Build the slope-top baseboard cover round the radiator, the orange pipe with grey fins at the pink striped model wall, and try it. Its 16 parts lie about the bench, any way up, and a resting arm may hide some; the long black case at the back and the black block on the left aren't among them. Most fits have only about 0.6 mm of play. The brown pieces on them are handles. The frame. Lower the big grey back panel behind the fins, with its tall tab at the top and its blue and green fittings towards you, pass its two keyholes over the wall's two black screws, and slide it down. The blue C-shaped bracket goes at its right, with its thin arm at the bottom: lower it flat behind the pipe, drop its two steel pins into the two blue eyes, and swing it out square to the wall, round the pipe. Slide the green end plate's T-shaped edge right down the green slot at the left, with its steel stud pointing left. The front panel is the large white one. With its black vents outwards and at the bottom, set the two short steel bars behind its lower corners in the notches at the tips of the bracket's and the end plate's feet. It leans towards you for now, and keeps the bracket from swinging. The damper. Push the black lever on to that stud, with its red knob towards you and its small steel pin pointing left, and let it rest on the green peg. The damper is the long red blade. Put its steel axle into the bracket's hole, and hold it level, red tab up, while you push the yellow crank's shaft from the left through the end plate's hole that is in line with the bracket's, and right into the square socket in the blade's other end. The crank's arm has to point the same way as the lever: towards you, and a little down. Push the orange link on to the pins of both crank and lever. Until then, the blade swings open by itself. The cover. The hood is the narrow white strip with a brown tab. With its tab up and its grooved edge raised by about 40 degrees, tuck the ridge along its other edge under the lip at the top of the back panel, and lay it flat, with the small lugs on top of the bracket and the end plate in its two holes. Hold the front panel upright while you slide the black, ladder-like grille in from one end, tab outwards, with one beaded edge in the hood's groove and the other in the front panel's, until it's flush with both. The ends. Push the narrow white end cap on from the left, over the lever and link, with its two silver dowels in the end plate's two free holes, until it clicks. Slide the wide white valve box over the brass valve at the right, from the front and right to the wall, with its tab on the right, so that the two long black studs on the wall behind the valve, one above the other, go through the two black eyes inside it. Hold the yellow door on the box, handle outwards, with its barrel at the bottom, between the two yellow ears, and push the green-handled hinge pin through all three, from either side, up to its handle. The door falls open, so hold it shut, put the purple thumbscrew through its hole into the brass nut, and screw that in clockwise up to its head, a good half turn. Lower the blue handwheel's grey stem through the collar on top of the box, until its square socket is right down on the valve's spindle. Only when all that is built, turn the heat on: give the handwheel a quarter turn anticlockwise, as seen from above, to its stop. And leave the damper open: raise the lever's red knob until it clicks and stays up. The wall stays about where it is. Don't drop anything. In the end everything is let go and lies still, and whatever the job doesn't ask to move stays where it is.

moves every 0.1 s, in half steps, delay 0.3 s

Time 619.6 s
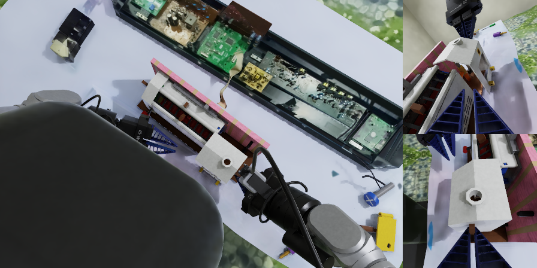C580 R522718264443568546562500578008e576613195 L485718280594518470466547419015e387649280

R508500512
R509502513
R508502512
R504500507
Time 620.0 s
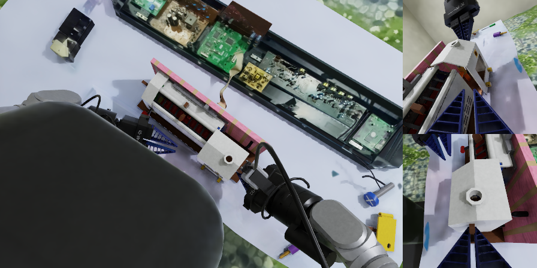C580 R523718266443568546562500578008e576614196 L485718280594518470466547419015e387649280

R502498503
hold
hold
hold
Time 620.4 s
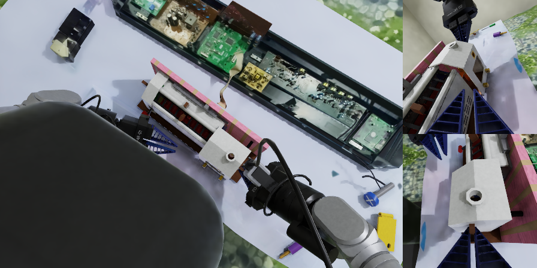C580 R524719267443568546562500578008e576615197 L485718280594518470466547419015e387649280

R501500504
R503500508
R507500510
R507500510
R505500508
R505500508
R507500510
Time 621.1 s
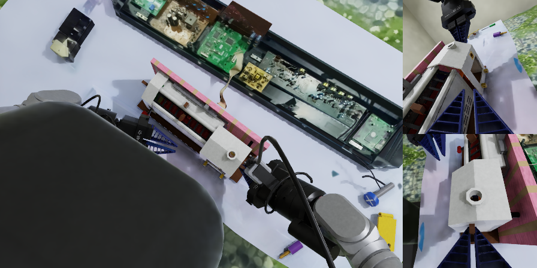C580 R525719269443568546562500578008e576615198 L485718280594518470466547419015e387649280

R508500512
R507500510
R507498510
R505498508
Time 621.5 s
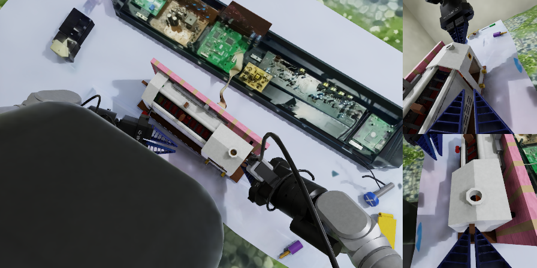C580 R526719270443568546562500578008e576615198 L485718280594518470466547419015e387649280

R507500510
R508500512
R507500510
R503498505
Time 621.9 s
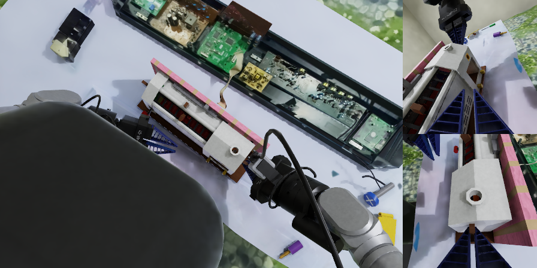C580 R527719271443568546562500578008e576615199 L485718280594518470466547419015e387649280

R502498503
hold
hold
hold
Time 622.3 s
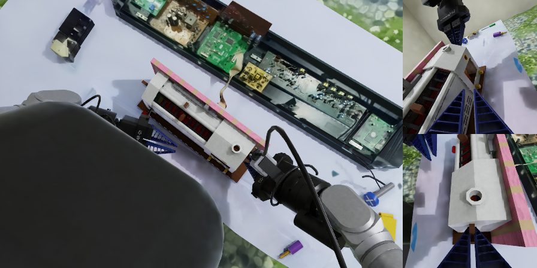C580 R528719272443568545562500578008e576615200 L485718280594518470466547419015e387649280

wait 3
R501500502500500500515
R501500502500500500515
R501500502500500500511
R498502497
R498502497
R497502495
R497502495
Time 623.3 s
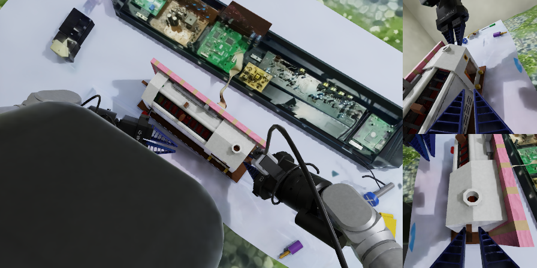C580 R529718273443568546562499578021e576614199 L485718280594518470466547419015e387649280

R495502496
R495502496
R497504495
R497504495
R495504496
R494504494
R496504493
R496504493
R494504494
R494504494
R496504493
R496504493
R494504494
R494504494
R496504493
R496504493
R494504494
R494504494
R496504493
R496504493
R494504494
R494504494
R496504493
R496504493
R494504494
R511484481
R529464467
R550466456497496495500
R557476451495494492500
R580500443490488480510
R599520436486484471510
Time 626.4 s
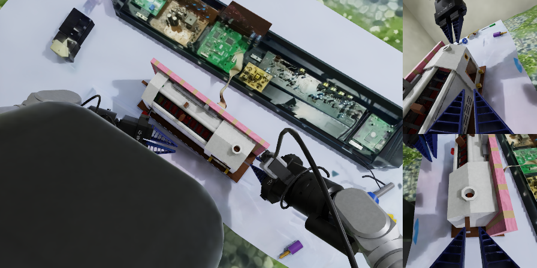C580 R535712269443569545562499579021e578609196 L485718280594518470466547419015e387649280

R611528432484484468506
R613530431484482468500
R613530431485482469500
R615528430485484469500
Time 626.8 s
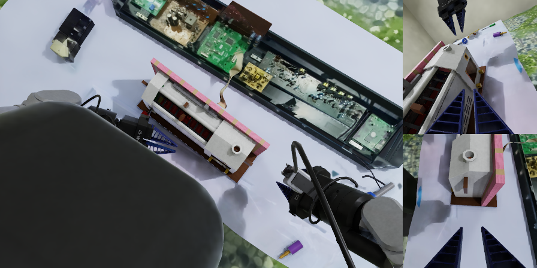C580 R554714258453582534552495585030e579601194 L485718280594518470466547419015e387649280

R616528429484484468500
R615528430485484467500
R612528430485484467500
R612528430484484468500
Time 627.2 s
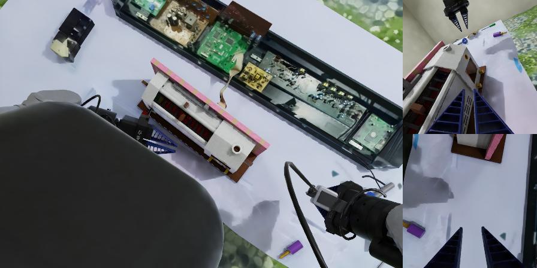C580 R578719245470593520539492592031e580598195 L485718280594518470466547419015e387649280

R611528432484482468500e497524495
R613526431484482468500e495530492
R584552443487490477500
R563578457492492484500
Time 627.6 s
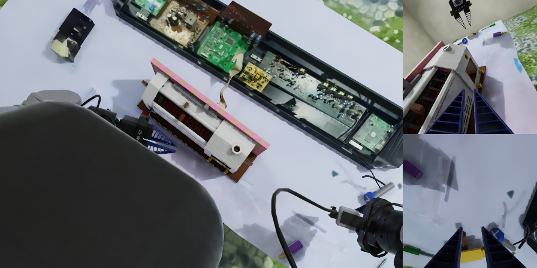C580 R602723233493599508524494597031e580600196 L485718280594518470465547419015e387649280

R529554471495496492500
R512518478495502496500
R502504489
R499504491
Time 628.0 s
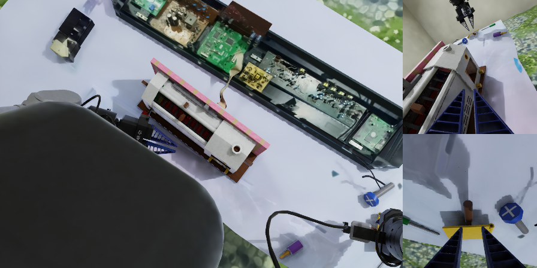C580 R616734226505600503518496598031e578608198 L485718280594518470465547419015e387649280

R499504491
R498504489
R498504489
R496504491
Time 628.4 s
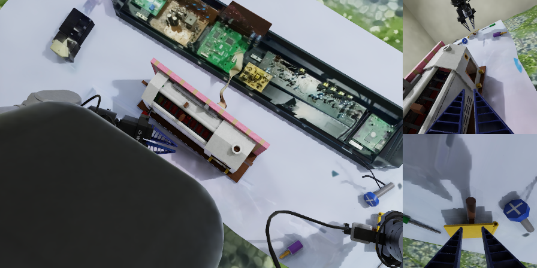C580 R616734226506600503518496598031e578609198 L485718280594518470465547419015e387649280

R496504491
R496504491
R496504491
R496504491
R496504491
R498504489
R498504489
R497504492
R497504492
R497504492
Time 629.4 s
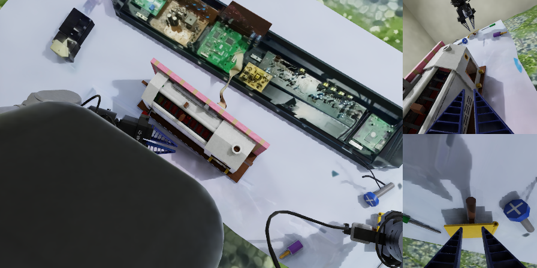C580 R616734226506600502518497598031e578609198 L485718280594518470465547419015e387649280

R497504492
R497504492
R499502491
R498502494
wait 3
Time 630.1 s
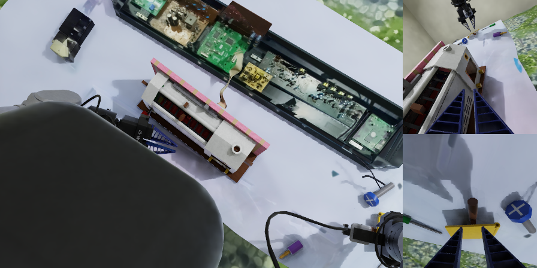C580 R616734225506600502518497598031e578610198 L485718280594518470465547419015e387649280

hold
R499518503
R499538506501498502500
R500538507
R506528501
R506522501
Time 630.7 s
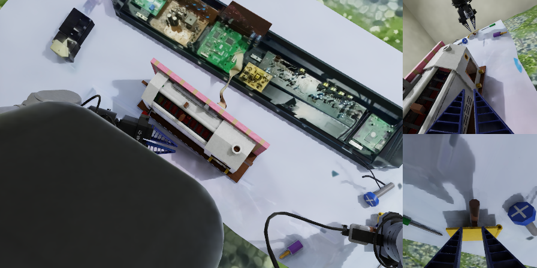C580 R615738225505600502517497599031e576613199 L485718280594518470465547419015e387649280

R504522499
R504516499
R503510501
R503504501502500499469
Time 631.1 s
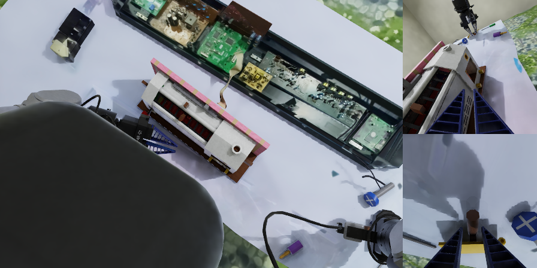C580 R616744226505600502517497599031e574620202 L485718280594518470465547419015e387649280

R502500499500500500469
R500498500500500500483
R501498502500500500485
R501500502500500500485
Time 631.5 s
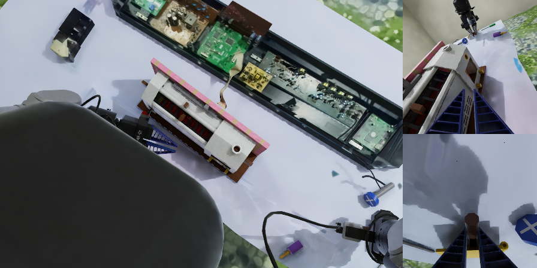C580 R616745225505600502517497599016e572622202 L485718280594518470465547419015e387649280

R502498503500500500485
hold
hold
hold
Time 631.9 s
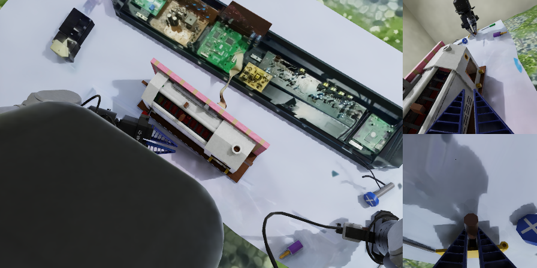C580 R616745225505600502517497599016e573621202 L485718280594518470465547419015e387649280

hold
R499472503
R499444503
R455442512495512510490
R404456524489526524490
R383462533484530527490
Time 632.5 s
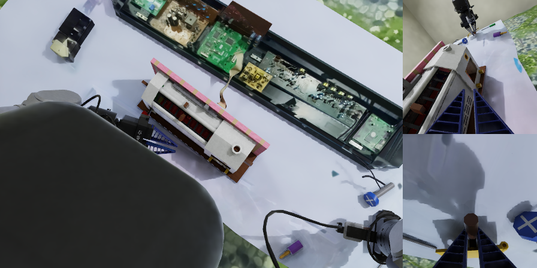C580 R617739225505600502518497598016e575617202 L485718280594518470465547419015e387649280

R390460529483532525490
R388462530482530524490
R389462527479532523490e498498523
R388462530478530524490e496506527
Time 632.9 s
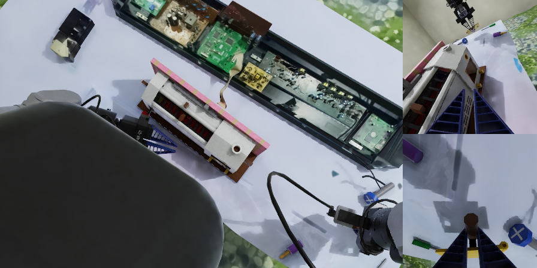C580 R595731230487599492540512591016e578607204 L485718280594518470465547419015e387649280

R389462531476530522490
R389462531475530521490 L518480488524516489513
R389462531474530519490 L537462476549532480513
R390462529471528519490 L546450472556538476507
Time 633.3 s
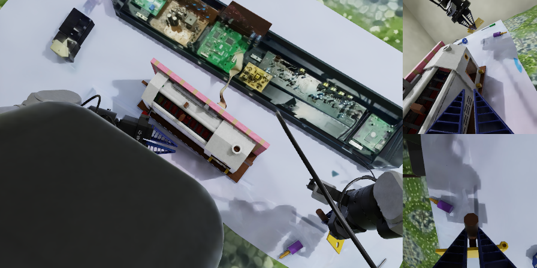C580 R572723235467593481557536574016e577606211 L485718280594518470465547419015e387649281

R391462530470526520490 L544452472556538476500
R395462530469526518490 L544452472555536474500
R395462530467526515490 L544452472555534471500
R395462530472522511490 L544452472556532468500
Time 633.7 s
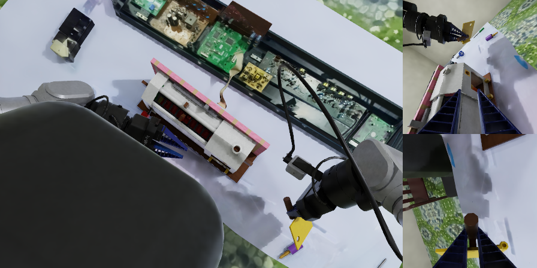C580 R548714241449581471564558550016e574609220 L492710274587519454459579454027e389648285

R395464530478516510490 L542454473554532470500
R392462528488506508490 L541454471554532470500
R389462527 L542452473555532467500
R434476516 L524470482532518479500
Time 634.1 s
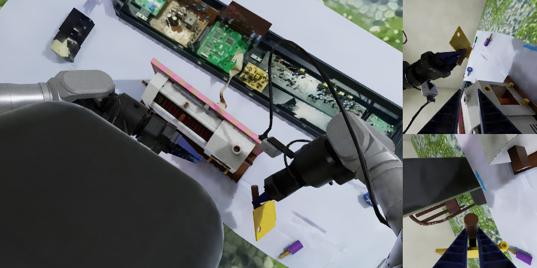C580 R526707247437569465565572524016e570612229 L501701268578523442472596500027e393647291

R479492504e498488511 L508490495507504493500
Re501490504
hold
hold
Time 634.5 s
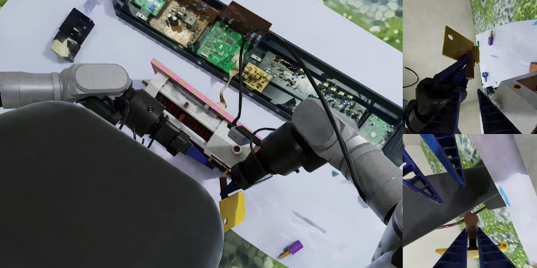C580 R512702251435567464563574524016e568611233 L507695265574526438489596526027e396646295

hold
L513504487
L524508475
L528510470
L526512474
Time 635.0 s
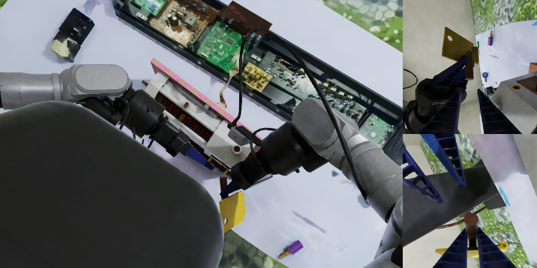C580 R512702251436567464563574524016e568610234 L508696264574526438489596526027e397647294

L522510479
L516508485
L511506491
L506504494
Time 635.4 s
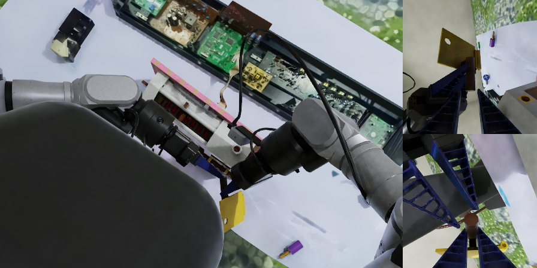C580 R512702251436567464563574524016e568610234 L513698259574525438489596526027e401649293

L502502496500500500473
L502502499500500500473
L500500500500500500486
L500498500500500500486
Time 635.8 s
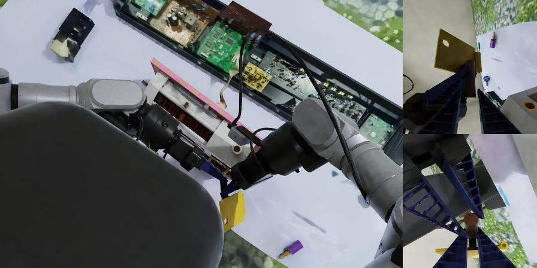C580 R512702251435567464563574524016e568610234 L514699258574526438489596526016e402650292

L500498500500500500486
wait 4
R500500500500500500514
R500500500500500500512
R499500498500500500509
R501500497
R501498497
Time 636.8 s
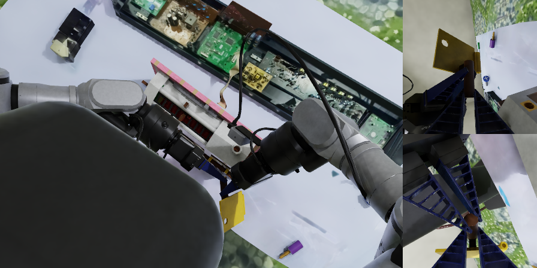C580 R512702251435567464563574524026e568610234 L514698257574525438489596526016e402650292

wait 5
R514484507
R529470515
R536464526
R535464525
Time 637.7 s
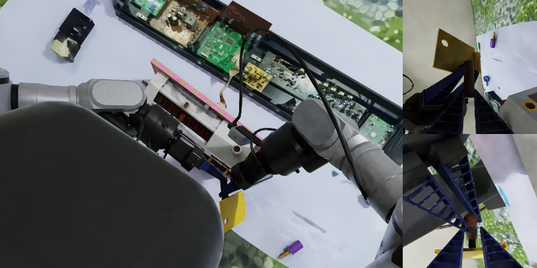C580 R513701250436567463563574524026e568609234 L514698257574525438489596526016e402650292

R555496486507528488509
R574528445515554479509
R580540410514560477505
R570538414512558478500
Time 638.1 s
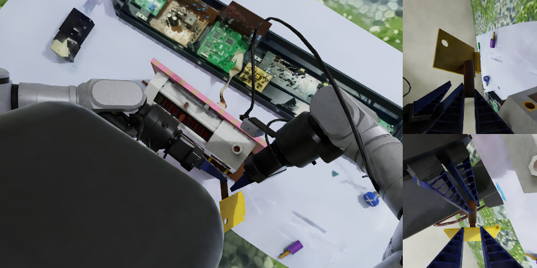C580 R522696254435571471568570521030e572604226 L514698258574526438489596526016e402650292

R571538415511556476500
R571538415510556475500
R571538415509554470500
R573540414508552468500
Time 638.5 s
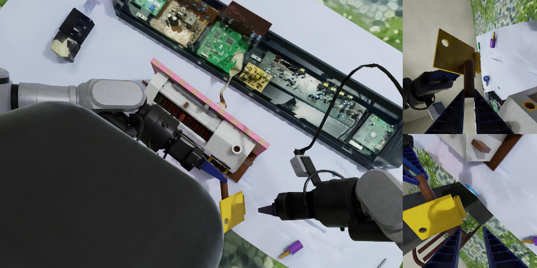C580 R540704238446584507583555494034e580593198 L514698258574526438489596526016e402650292

R570540414509548470500e478480422
R575540413508548468500e480490439
R574538416509544466500 L481522515484478513490
R573540414509538466500 L459544529470456527490
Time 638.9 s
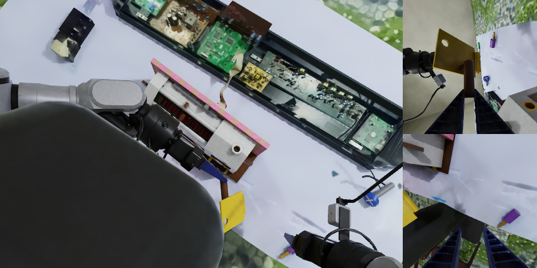C580 R557713222474592530586536464034e577586179 L514698258574526438489596526016e401650291

R575542410508534464500 L445556533466448532490
R579542413509530463500 L451548534466448529490
R577542409510524465500e479562461 L450550533466450529490
R579542408510520465500e469574453 L450550533466450529490
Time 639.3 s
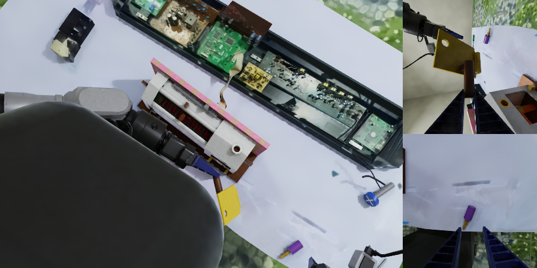C580 R574720206510590542579518442034e574589171 L508706263584528453470595504016e393649285

R586542406513518465500 L449550535467448531490
R583540408514510467500 L449550535467448531490
R581550445510504475500 L471562521474462522490
R577564479505502482500 L490576514482472516490
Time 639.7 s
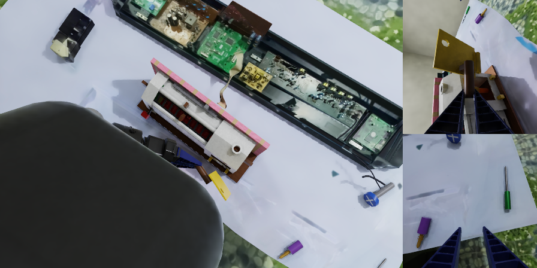C580 R591729189538580547572506431034e570603167 L497717271589540479455583466016e384648277

R550538501502500489500 L499550513492484510490
R518508495498498494500e487516494 L497516507498496504490
R504498495e493498490
R504500495
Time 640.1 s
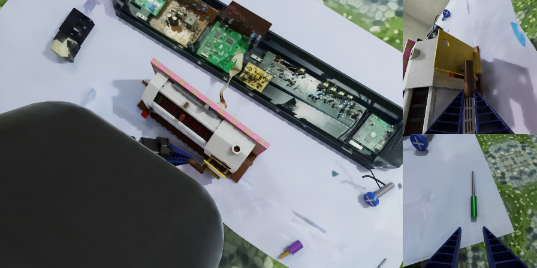C580 R604739183549571550571501429034e564619165 L493730274587549492455570445016e383649272

hold
hold
hold
hold
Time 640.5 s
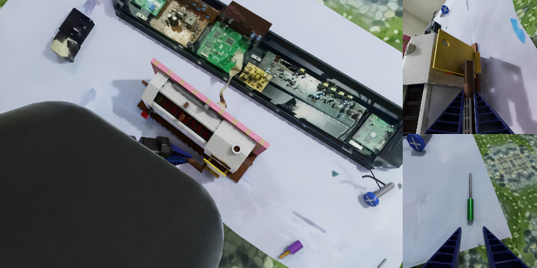C580 R605738183549571550571500430034e563620165 L493730274587549492455570445016e383649272

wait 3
R501504502
R503506505
R505506508501502502500
R508506512
R508506512
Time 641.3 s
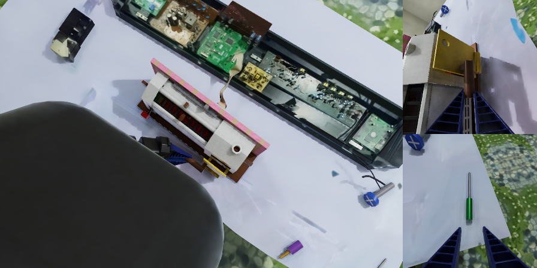C580 R605739183549572550571500430034e563621165 L493730274587549492455570445016e383649272

R507506510
R509506511498502501500
R509506511
R509504513
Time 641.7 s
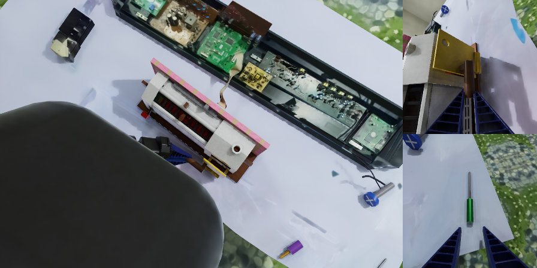C580 R606741184549572549570501429034e563622166 L493730274587549492455570445016e383649272

R507506510
R508508512
R508506509
R508506509
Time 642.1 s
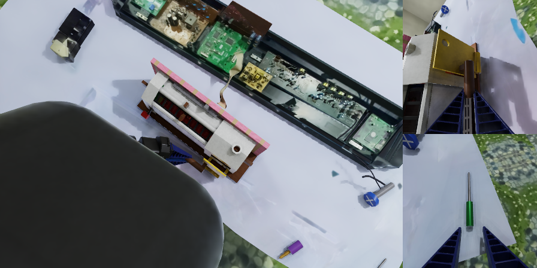C580 R607742186549573548570501428034e563623167 L493730274587549492455570445016e383649272

R508508509
R505508508
R507508507
R507508507
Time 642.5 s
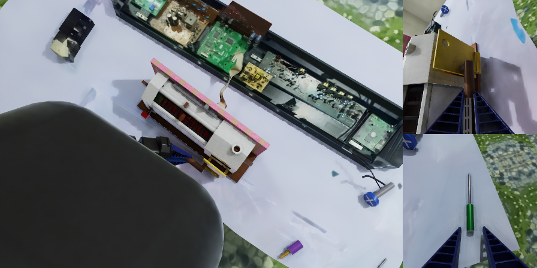C580 R608744187549572548569501428034e562625168 L493730274587549492455570445016e383649272

R506506506
R504504502
R501506502
R501504502
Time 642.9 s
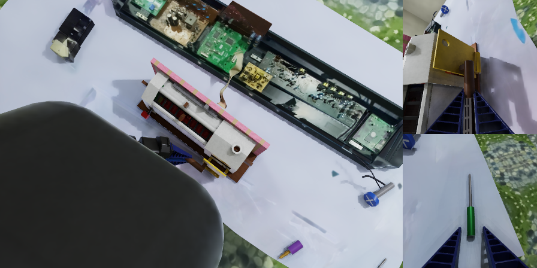C580 R609746188549572548569501428034e561627169 L493730274587549492455570445016e383649272

hold
R501498502500502500465
R499500503500502500465
R501498504500500500480
